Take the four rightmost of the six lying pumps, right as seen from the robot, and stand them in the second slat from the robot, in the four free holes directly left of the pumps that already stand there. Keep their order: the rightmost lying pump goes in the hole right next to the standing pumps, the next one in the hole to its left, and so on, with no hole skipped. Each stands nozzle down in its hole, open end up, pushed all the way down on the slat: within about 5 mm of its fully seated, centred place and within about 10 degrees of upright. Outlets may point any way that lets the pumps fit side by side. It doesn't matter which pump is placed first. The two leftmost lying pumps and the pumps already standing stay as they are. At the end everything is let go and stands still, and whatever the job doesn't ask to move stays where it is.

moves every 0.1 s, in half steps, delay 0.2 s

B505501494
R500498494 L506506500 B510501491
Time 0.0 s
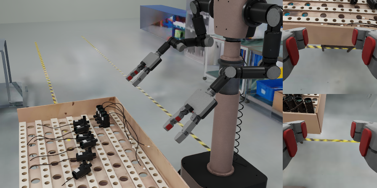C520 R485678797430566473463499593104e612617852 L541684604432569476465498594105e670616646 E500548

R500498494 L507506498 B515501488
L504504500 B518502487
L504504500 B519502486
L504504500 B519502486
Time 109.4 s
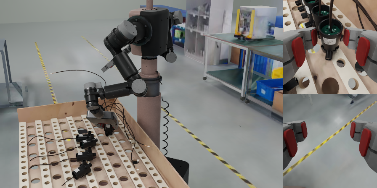C520 R433678886430565529538499593106e555642843 L456711682509562578599503486066e501627617 E500548

hold
hold
hold
hold
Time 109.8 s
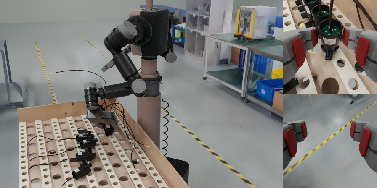C520 R433678886430565529538499593106e555642843 L456711682509562578599503486066e501627617 E500548

hold
hold
hold
hold
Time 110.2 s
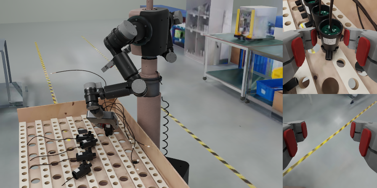C520 R433678886430565529538499593106e555642843 L456711682509562578599503486068e501627617 E500548

hold
hold
hold
hold
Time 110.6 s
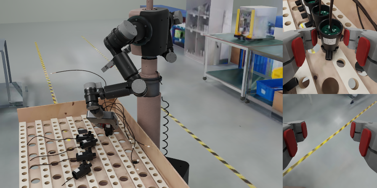C520 R433678886430565529538499593106e555642843 L456711682509562578599503486066e501627617 E500548

hold
L500498500505486496500
L500496500508472494500
L502496499509466496500
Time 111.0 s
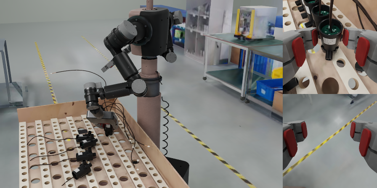C520 R433678886430565529538499593106e555642843 L456711682508562578599503488066e502627618 E500548

L503496501511466500500
L503496501512466502500
L502496499511464500500
L502496499510464502500
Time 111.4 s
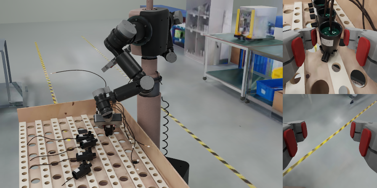C520 R433678886430565529538499592106e555642843 L456710683490555583599502511068e511624624 E500548

L502496499510466502500
L502496499510466502500
L502496499511466504500
L503496501511464504500
